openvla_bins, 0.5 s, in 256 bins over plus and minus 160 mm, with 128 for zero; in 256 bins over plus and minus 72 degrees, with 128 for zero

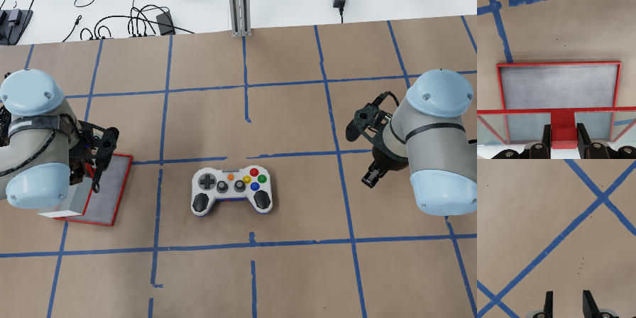R 301 37 736, 6 42 91, 68 -68 27, 30. L -351 21 759, -16 38 91, -14 90 -40, 27. Camera 823, -6 -41 -91

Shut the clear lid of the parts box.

128 128 128 128 128 128 88 142 136 141 130 116 133 0
